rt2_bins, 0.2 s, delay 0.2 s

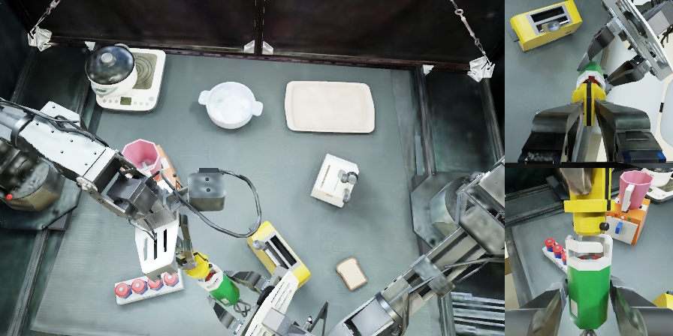R -210 23 175, 41 74 -54, 87 -50 -1, 38. L -183 69 252, -27 -45 -85, -89 -23 40, 9. Camera -305 -25 877, 41 1 -91, 7 -100 2

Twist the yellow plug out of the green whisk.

0 128 128 128 128 128 128 255 128 128 128 128 128 128 255
